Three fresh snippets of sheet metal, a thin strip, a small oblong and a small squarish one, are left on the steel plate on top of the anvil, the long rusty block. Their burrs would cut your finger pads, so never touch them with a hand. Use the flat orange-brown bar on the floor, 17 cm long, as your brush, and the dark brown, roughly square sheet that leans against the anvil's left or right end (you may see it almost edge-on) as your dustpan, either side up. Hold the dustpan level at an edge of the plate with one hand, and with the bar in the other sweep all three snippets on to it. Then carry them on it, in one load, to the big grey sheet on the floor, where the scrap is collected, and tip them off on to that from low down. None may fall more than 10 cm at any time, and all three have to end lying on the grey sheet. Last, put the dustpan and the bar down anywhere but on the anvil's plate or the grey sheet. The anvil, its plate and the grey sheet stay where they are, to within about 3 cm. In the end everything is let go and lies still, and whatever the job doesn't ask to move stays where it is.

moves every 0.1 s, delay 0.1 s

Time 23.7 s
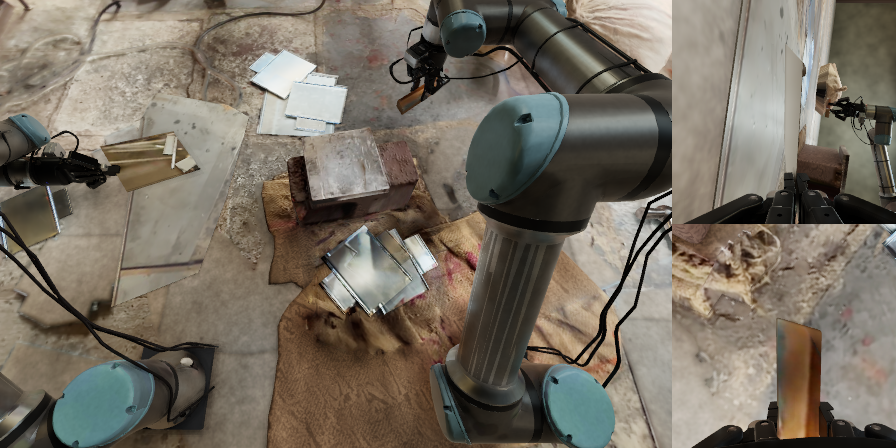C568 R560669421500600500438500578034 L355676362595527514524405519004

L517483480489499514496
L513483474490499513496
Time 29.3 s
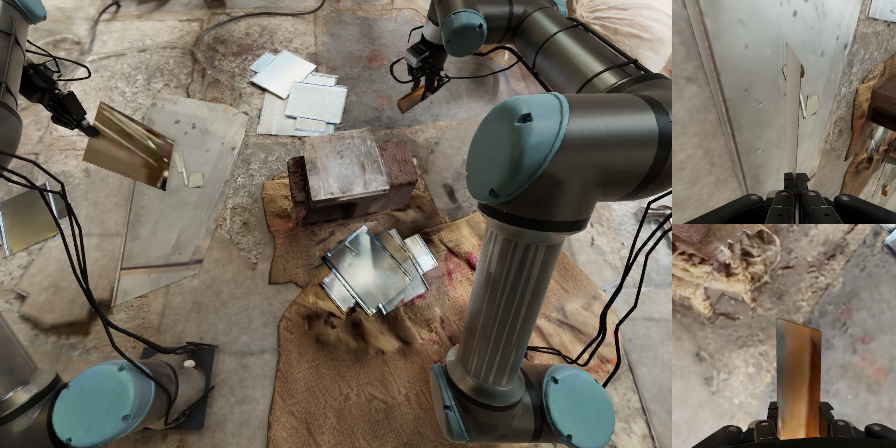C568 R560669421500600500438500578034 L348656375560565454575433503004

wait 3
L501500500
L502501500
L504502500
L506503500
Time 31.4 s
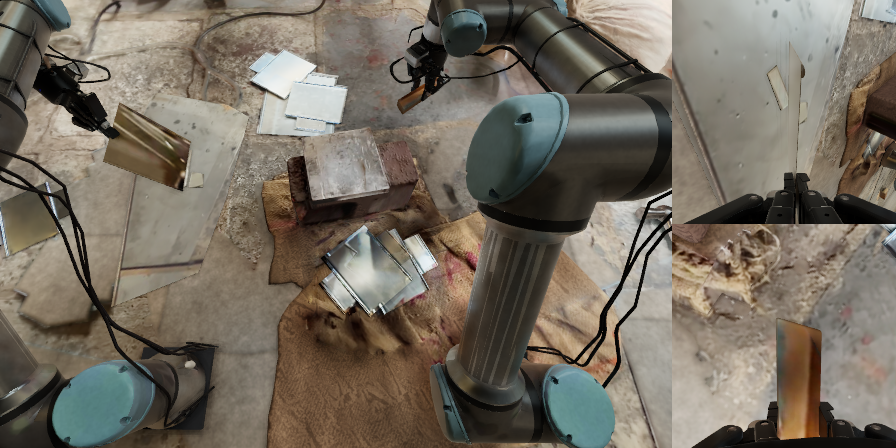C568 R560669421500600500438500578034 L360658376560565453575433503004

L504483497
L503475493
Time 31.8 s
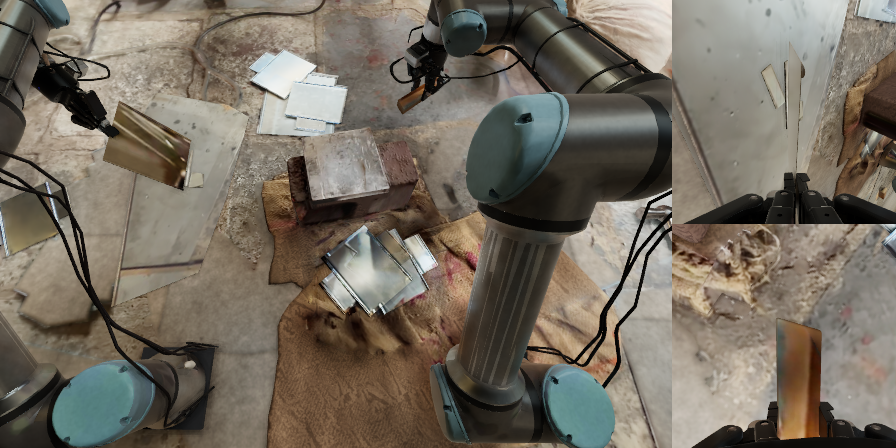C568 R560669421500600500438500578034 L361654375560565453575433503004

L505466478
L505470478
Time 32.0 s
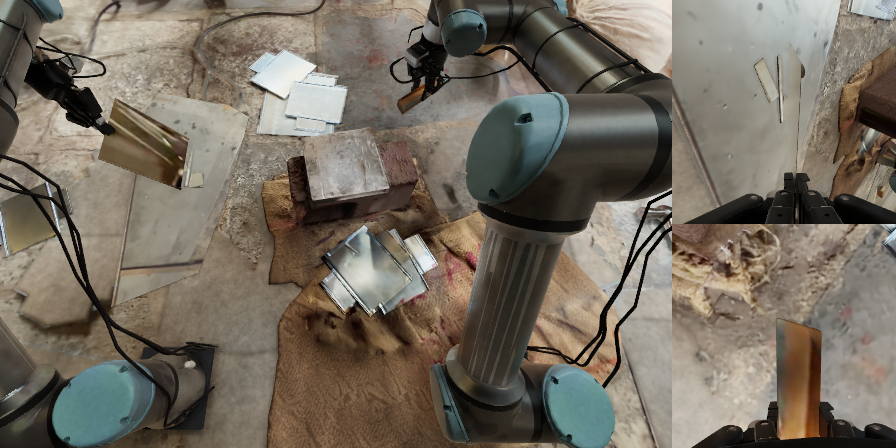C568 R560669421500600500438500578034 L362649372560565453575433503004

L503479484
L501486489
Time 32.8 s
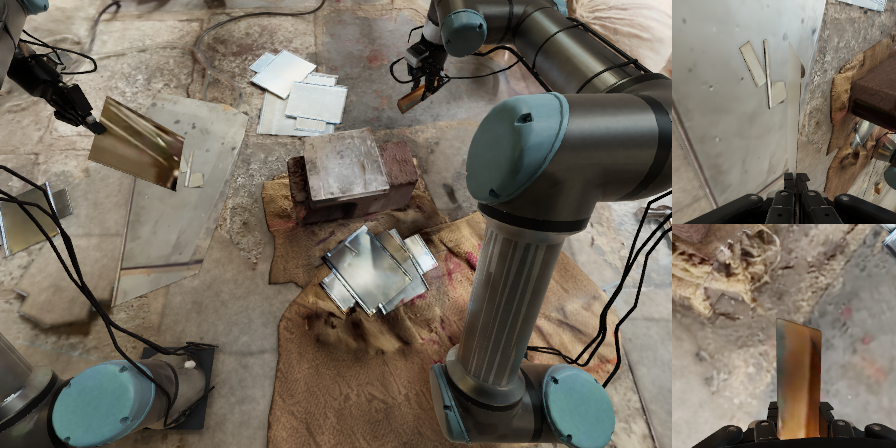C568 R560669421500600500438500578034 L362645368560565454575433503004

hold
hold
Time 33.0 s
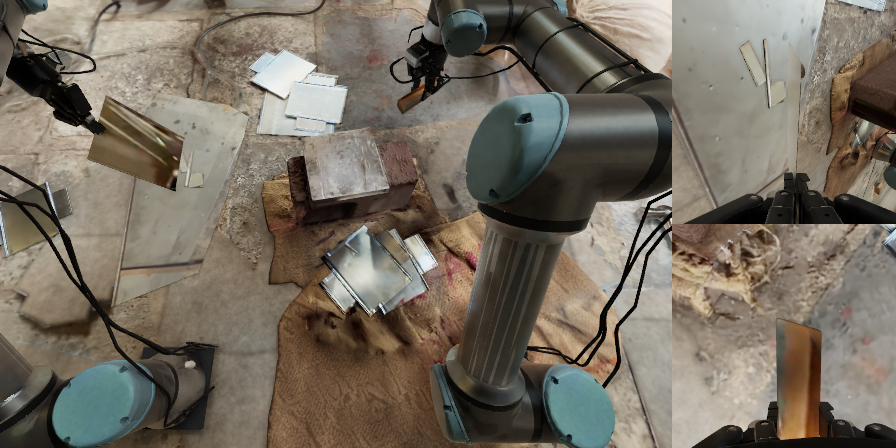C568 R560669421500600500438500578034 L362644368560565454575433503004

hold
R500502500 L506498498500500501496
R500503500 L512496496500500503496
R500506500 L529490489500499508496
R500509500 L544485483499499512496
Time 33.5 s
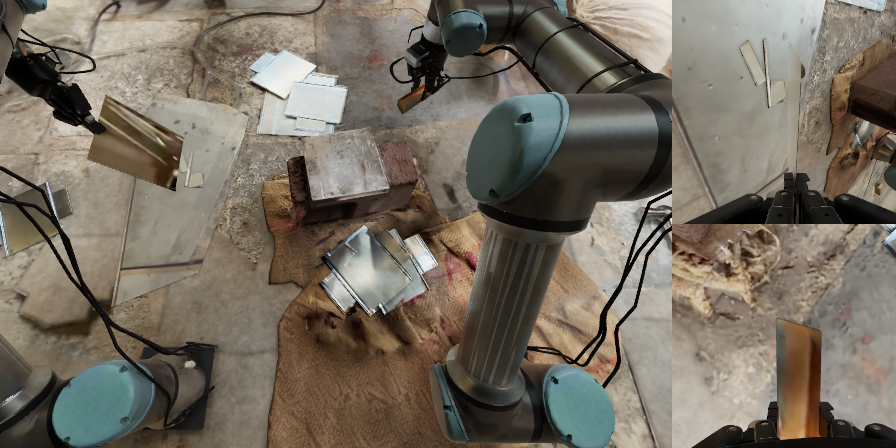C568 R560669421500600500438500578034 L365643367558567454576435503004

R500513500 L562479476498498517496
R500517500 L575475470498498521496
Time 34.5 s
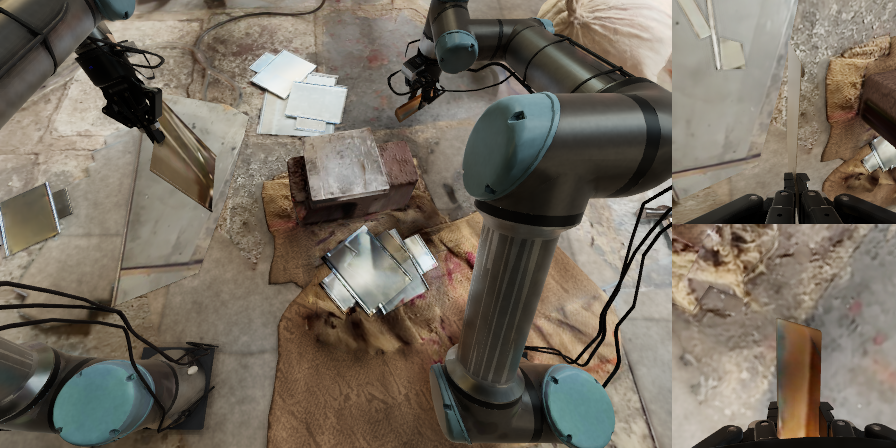C568 R560679421500600501438499579034 L413631350524584452597477509004

R500525499 L599495465497497527496
R500523499 L599497465497497527496
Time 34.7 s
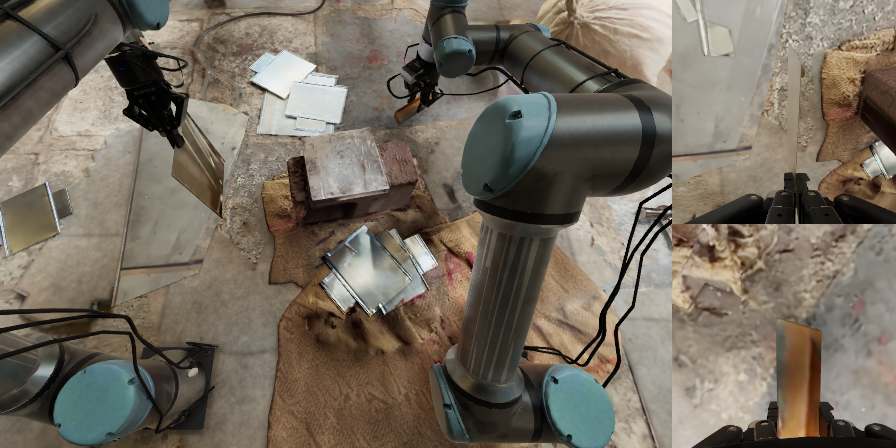C568 R560682421500600501439499579034 L425630346515586451599488510004

R500521499 L596502468498498526496
R500519499 L593507471498498525496
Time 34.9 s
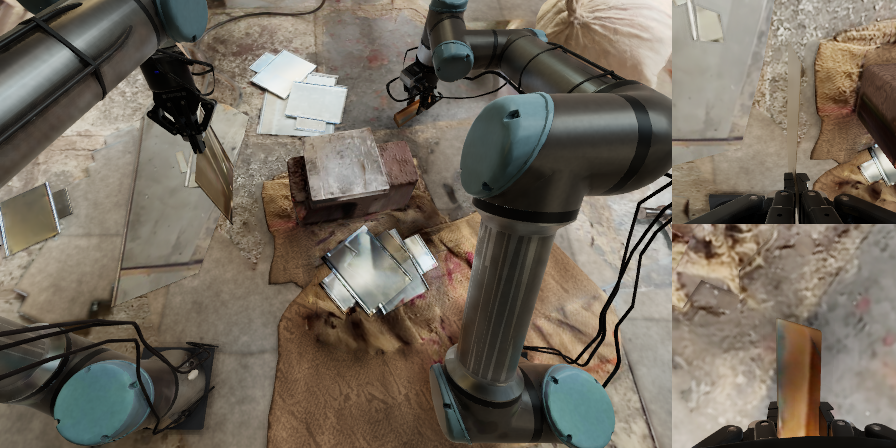C568 R560684421500600501439499579034 L437630342506586450599499512004

R500516499 L587517479498498522496
R500514499 L581525487498498520496
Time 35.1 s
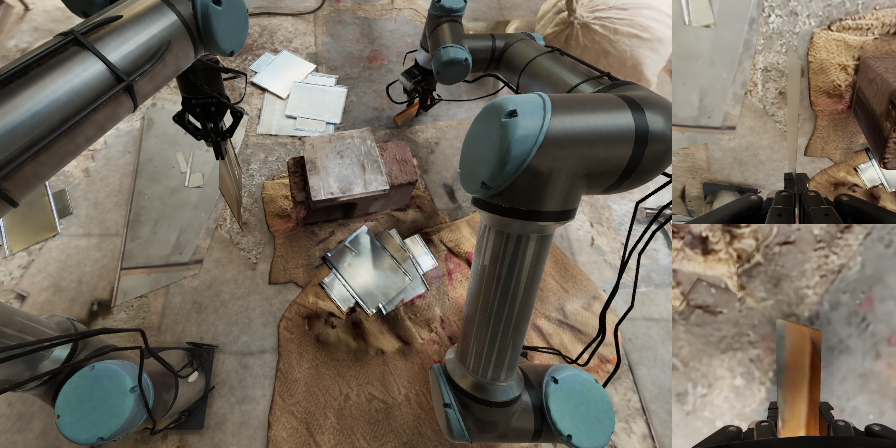C568 R560686421500600501439499579034 L447630339498586449599510512004

R500513499 L573533495499499517496
R500512499 L567538500499499515496
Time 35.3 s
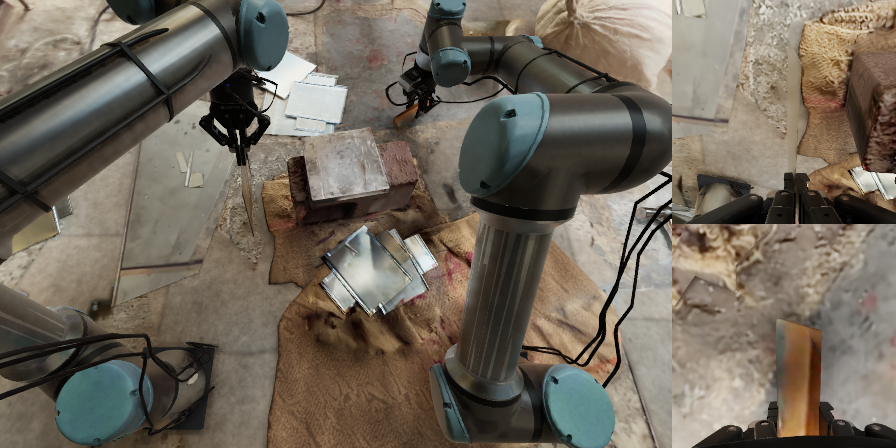C568 R560687421500600501439499579034 L457633338492585449598517513004

R500512499 L556538502499499511496
R500511499 L547537504499499509496
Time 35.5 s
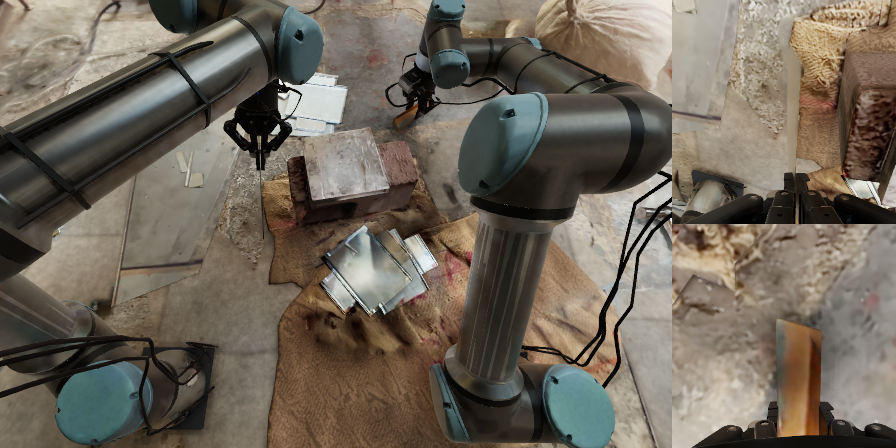C568 R560688421500600501439499579034 L465638338487585448596523514004

R500510499 L535532503499500506496
R500509499 L525527503500500504496
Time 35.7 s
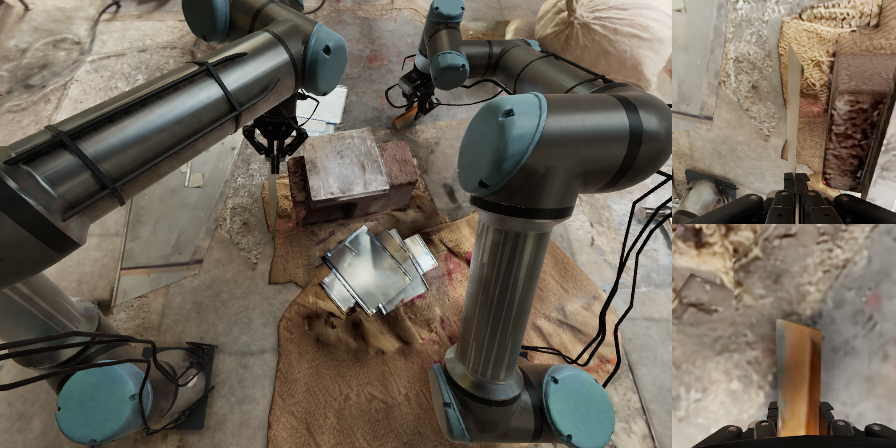C568 R560689421500600501439499579034 L470642339484584448595526514004

R500508499 L517521502
R500507499 L511516501
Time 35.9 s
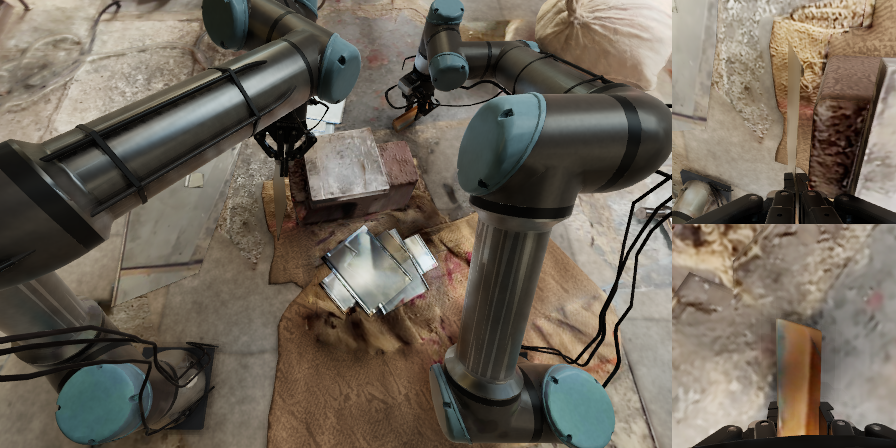C568 R560690421500600501439499579034 L472645339483584448595528514004

R500506499 L507511500
R500505499 L504508500
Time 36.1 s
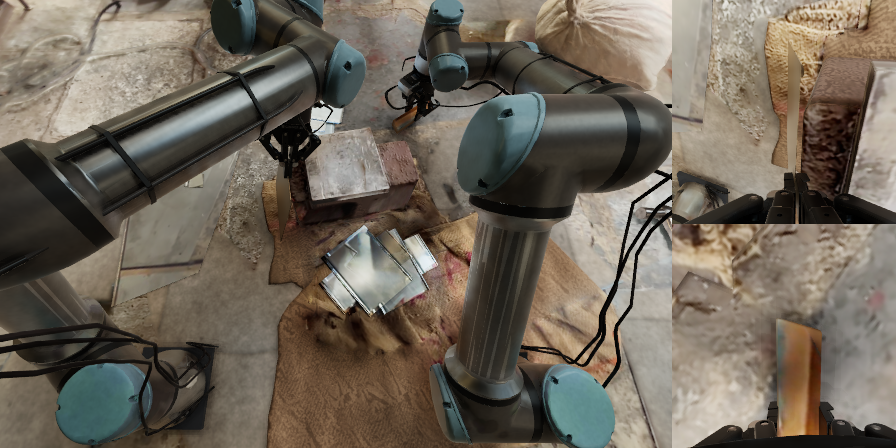C568 R560690421500600501439499579034 L474646339483584448595528514004

R500504499500501500521 L502506499499500500518
R500504499500501500521 L501504499499500500518
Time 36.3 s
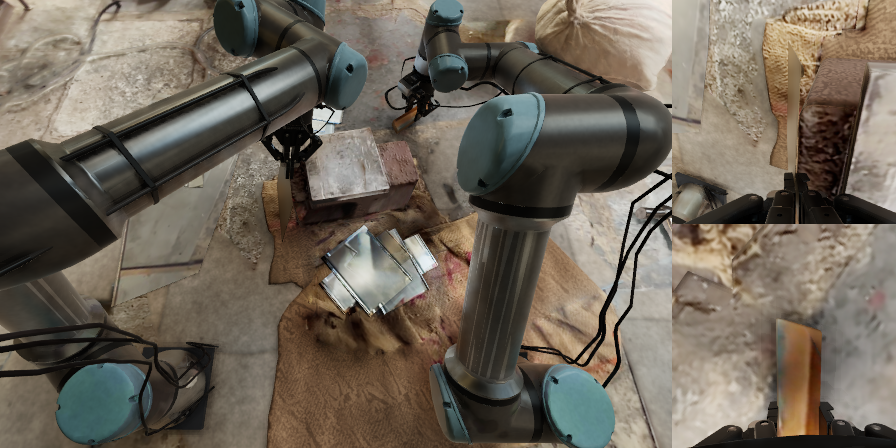C568 R560691421500600501439499579034 L474647339483584448595528514004

R500503500500501500521 L501503499499500500518
R500502500500500500521 L501503499499500500518
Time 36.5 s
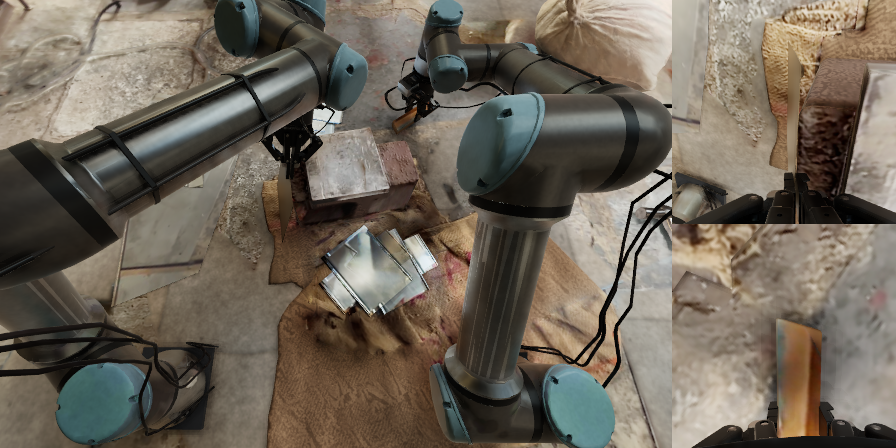C568 R560691421500600501439499579034 L474647339483584448595528514012

R500500500500500500521 L501502499499500500510
R500500500500500500505
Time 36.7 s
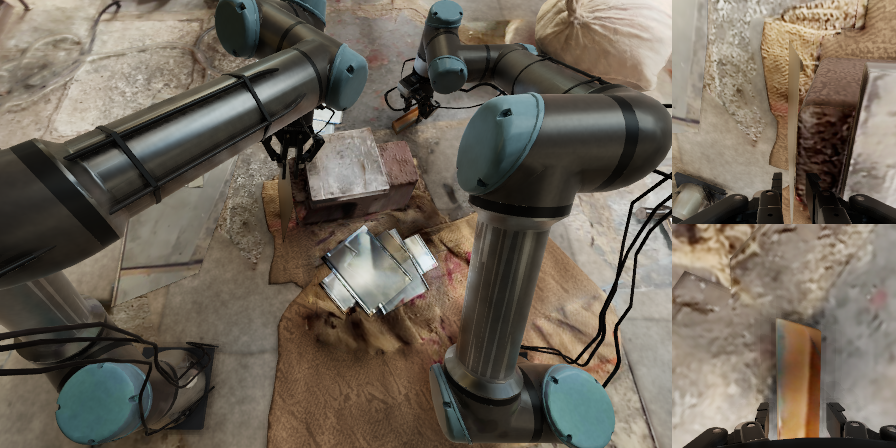C568 R560691421500600501439499579055 L474647339483584448595528514022

hold
hold
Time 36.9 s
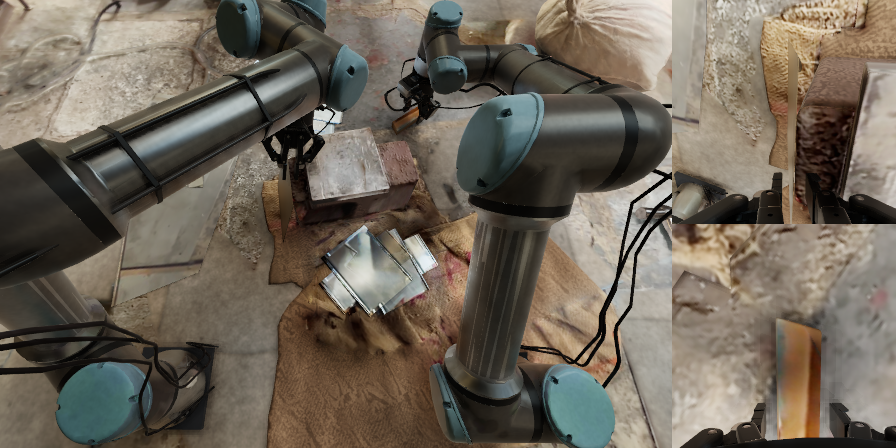C568 R560691421500600501439499579055 L474647339483583447595528514022

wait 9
R500496500 L500497501
R500493500 L501494501
R500483500 L503486501
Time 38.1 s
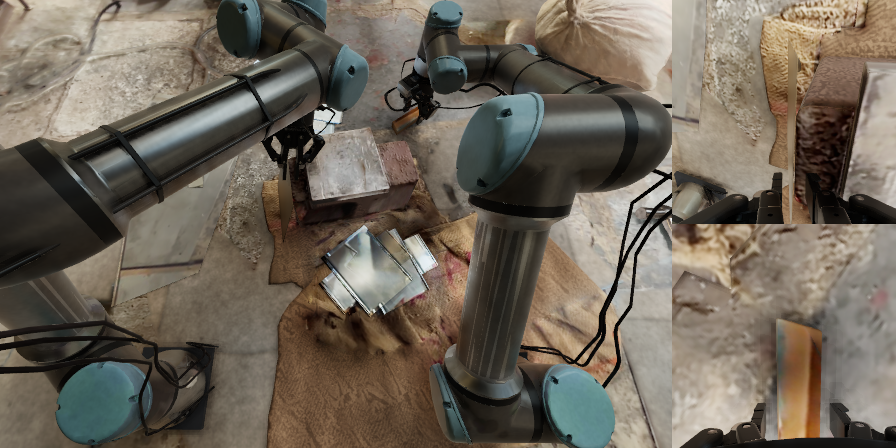C568 R560691421500600501439499579055 L474647339483583447595528514022

R500474501 L506479501
R500459501500500500507 L505466501501500500510
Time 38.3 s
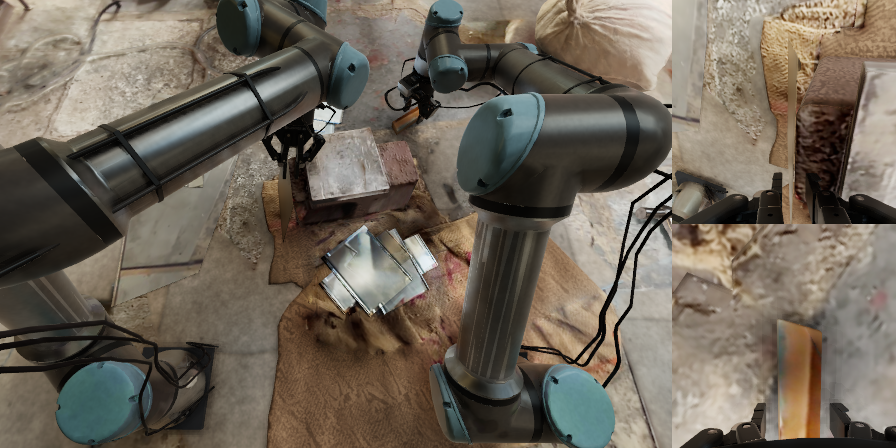C568 R560690421500600501439499579055 L475645339483583447595528514022

R500447501500500500507 L504455500500500500510
R500433501500500500519 L498442499500500500535
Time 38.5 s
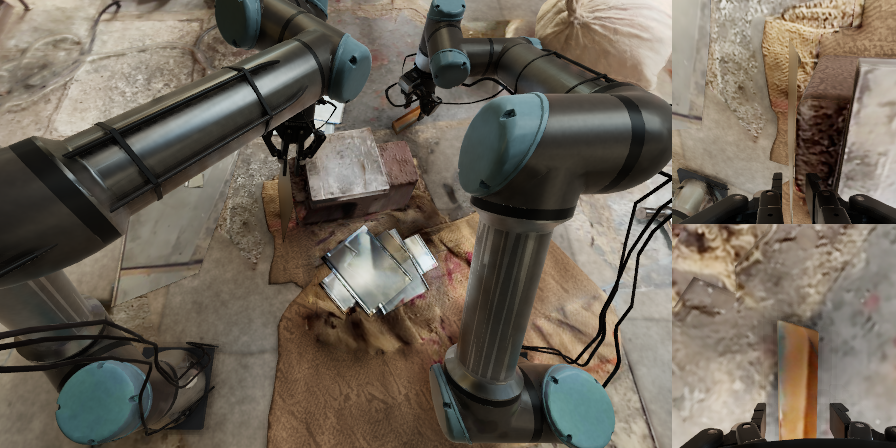C568 R560685421500600500439500579055 L475641340483583448595528514022

R500422501500500500519 L492433498500500500535
R500420500500500500526 L487430497500500500540
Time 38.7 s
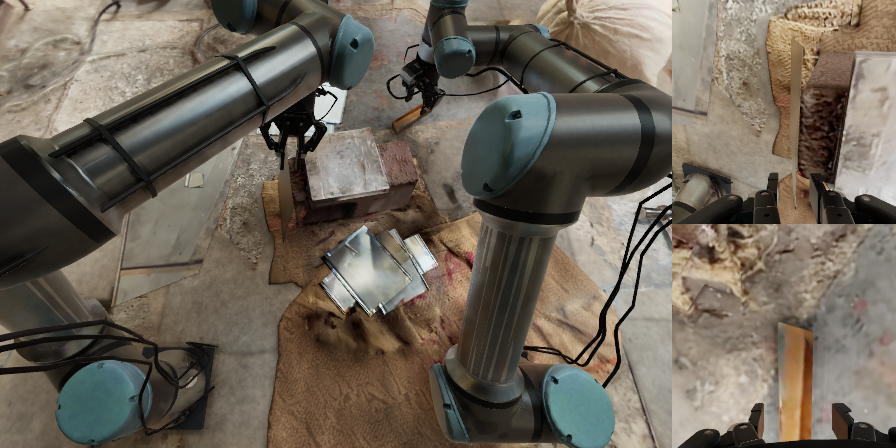C568 R560677421500600500439500579062 L475634339483583447595528514032

R500420500500500500522 L482430496500500500540
R500434500500500500520 L483442496500500500540
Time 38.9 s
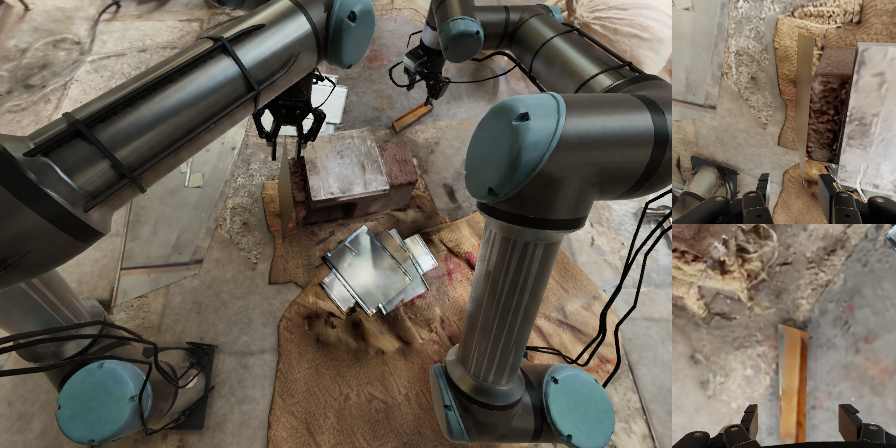C568 R560667421500600500439500579074 L474626339483583447595528514057

R500447500500500500514 L485453497500500500531
R500465500500500500509 L490469498500500500523
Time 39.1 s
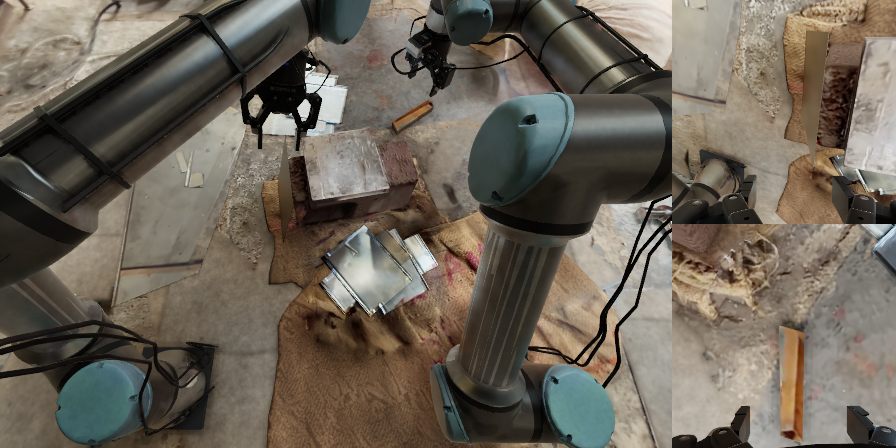C568 R560659421500600500439500579084 L472619339483583447595528514071

R500478500 L493481499500500500517
R500487500 L496490499500500500508
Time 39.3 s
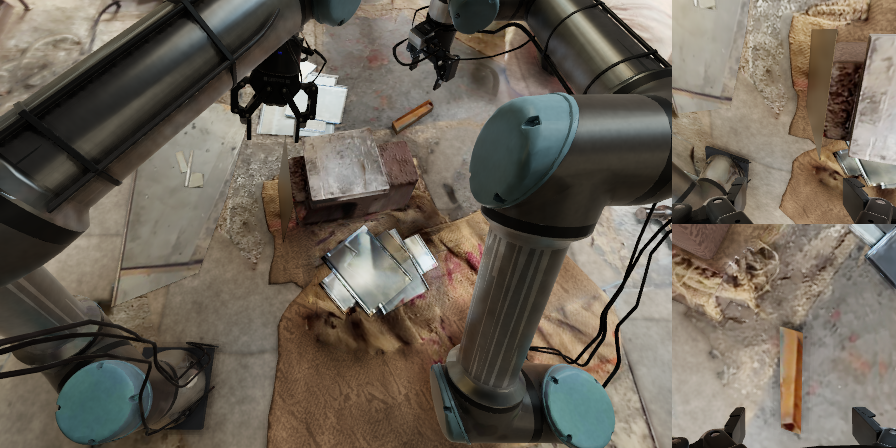C568 R560656421500600500439500579088 L470615338483583447595528514086

R500493500 L498495499
R500496500 L499498499
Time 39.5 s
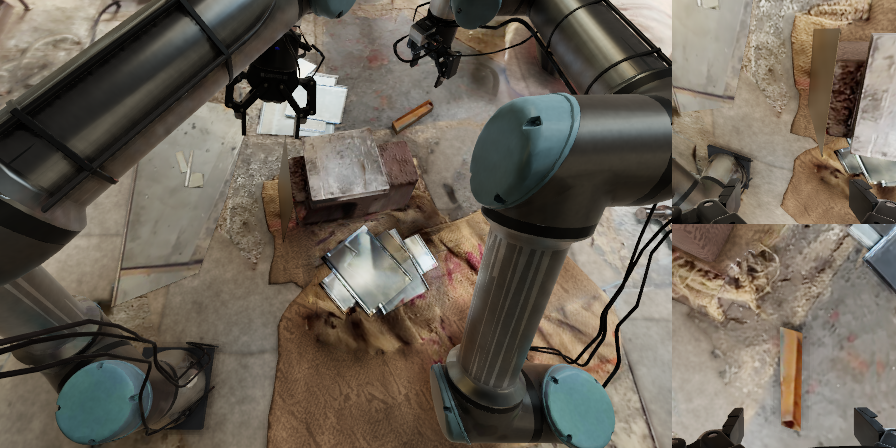C568 R560654421500600500439500579088 L470614338483583447595528514087

hold
hold
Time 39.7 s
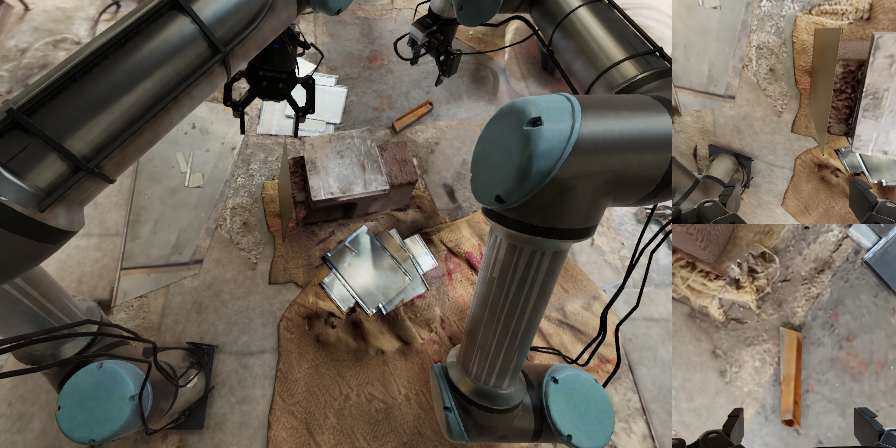C568 R560653421500600500439500579088 L470614338483583447595528514087

hold
R500502500
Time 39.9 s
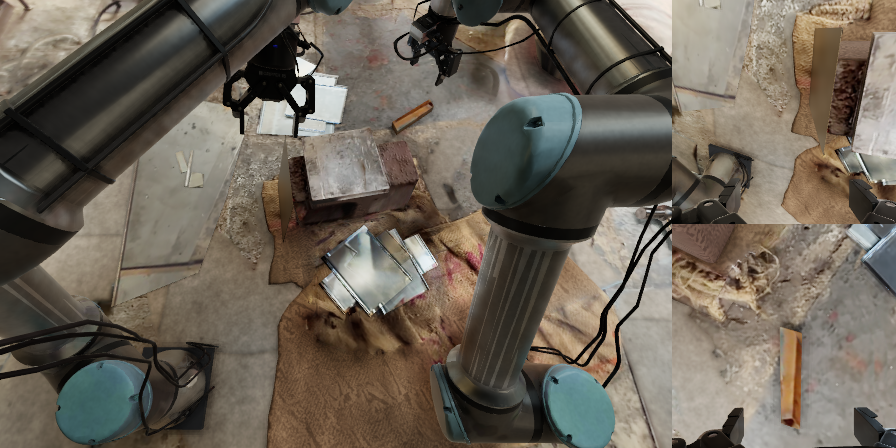C568 R560653421500600500439500579088 L470614338483583448595528514087

R500502500
R500502500
hold
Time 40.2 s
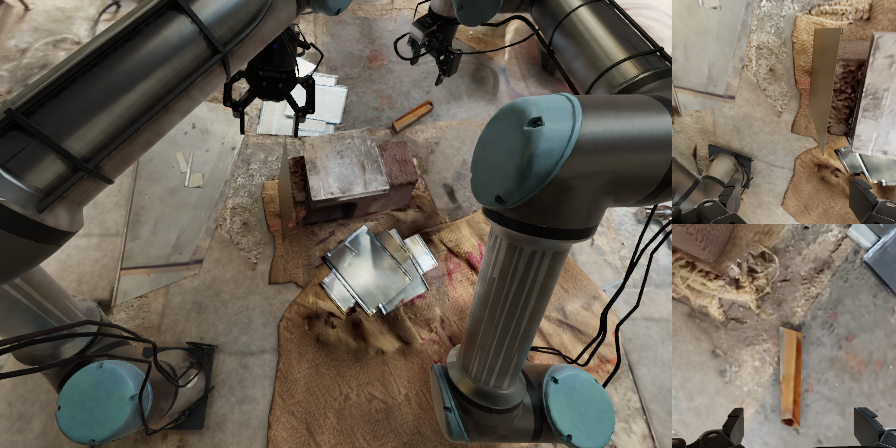C568 R560653421500600500439500579088 L470614338483583448595528514087

hold
hold
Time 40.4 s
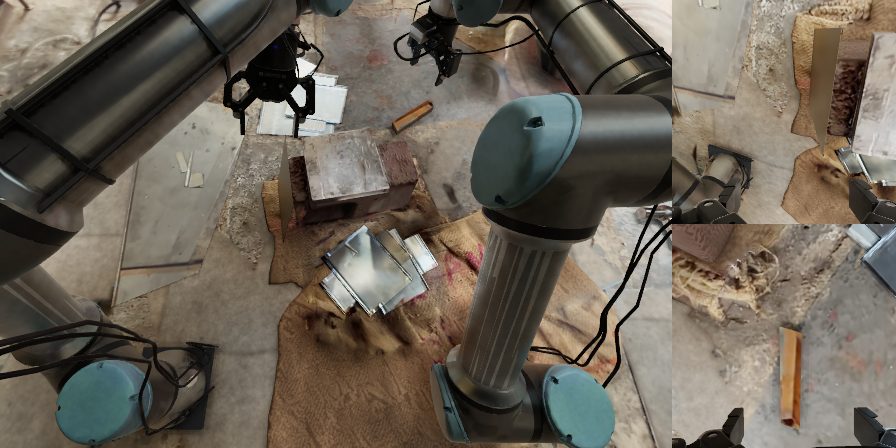C568 R560654421500600500439500579088 L470614338483583448595528514087

hold
hold
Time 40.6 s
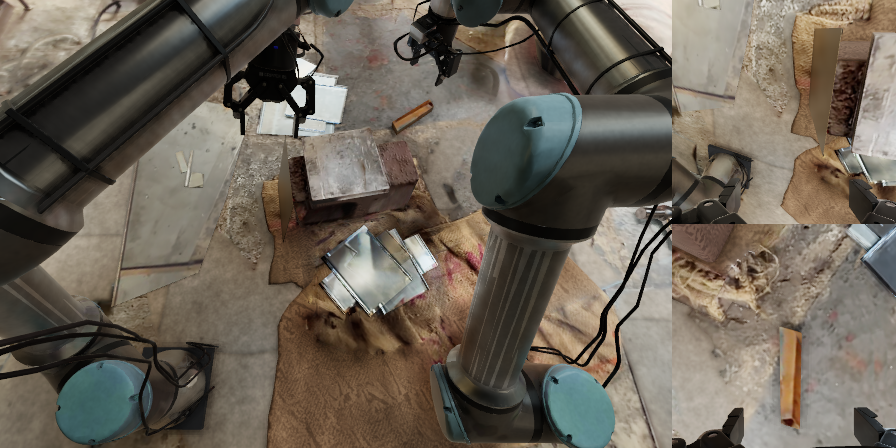C568 R560654421500600500439500579088 L470614338483583448595528514087

hold
hold
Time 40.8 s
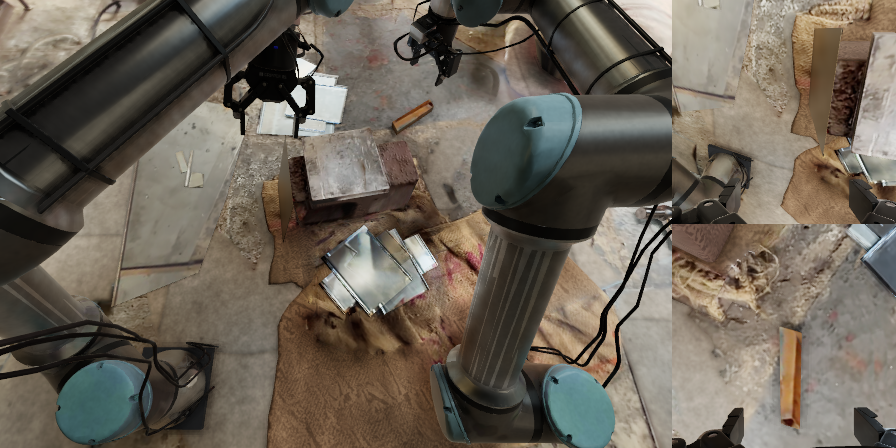C568 R560654421500600500439500579088 L470614338483583448595528514087

hold
hold
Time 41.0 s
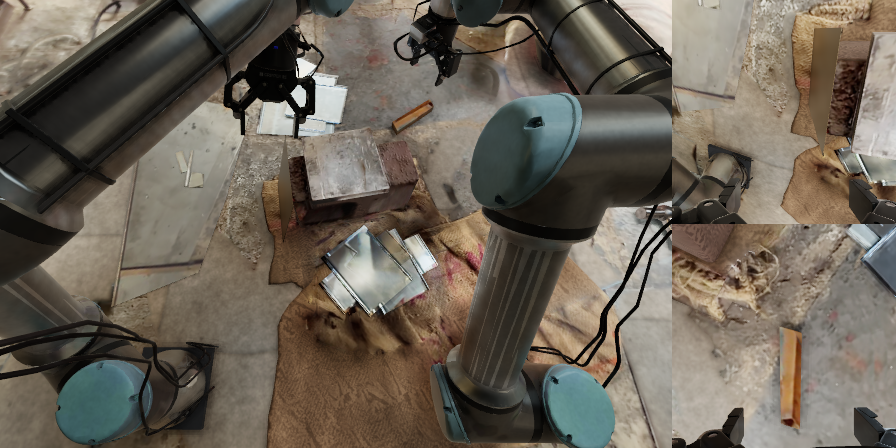C568 R560654421500600500439500579088 L470614338483583447595528514087

hold
hold
